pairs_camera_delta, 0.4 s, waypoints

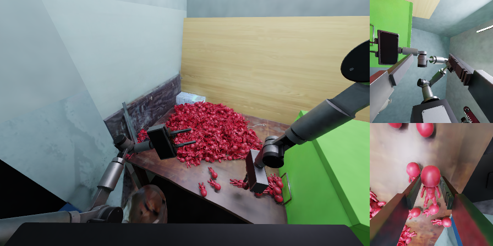R 302 306 627, -1 77 63, -24 61 -75, 29. L 26 57 543, 94 -24 -24, -31 -87 -39, 57. Base. Camera 720, 0 -78 -63

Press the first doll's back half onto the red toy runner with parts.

R: position x=+1 y=+9 z=+5 rotation rx=-0.1 ry=+0.0 rz=-0.1 grip=-29 | L: position x=+0 y=+0 z=+0 rotation rx=+0.0 ry=+0.0 rz=-0.1 grip=-1 | base forward=+0 left=+0 turn_left=+0.0
